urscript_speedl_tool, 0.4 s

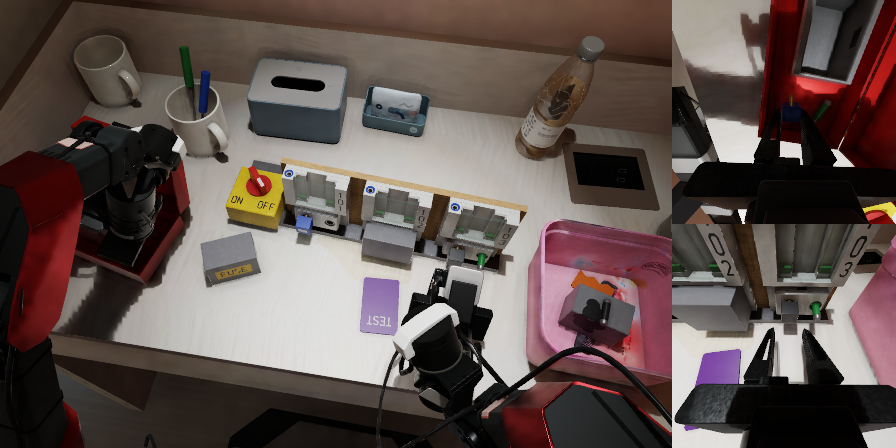R 166 654 288, 23 37 90, 97 -1 -25, 33. L -307 663 350, -33 94 6, 22 2 97, 21. Camera 692, 0 86 51, 100 0 0

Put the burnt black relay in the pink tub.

speedl(in_tool([0.002, 0.001, 0.000, -0.01, -0.01, -0.01]), a=5) # right
rq_move(168) # right
speedl(in_tool([0.017, 0.000, -0.047, 0.00, 0.00, 0.00]), a=5) # left
rq_move(255) # left
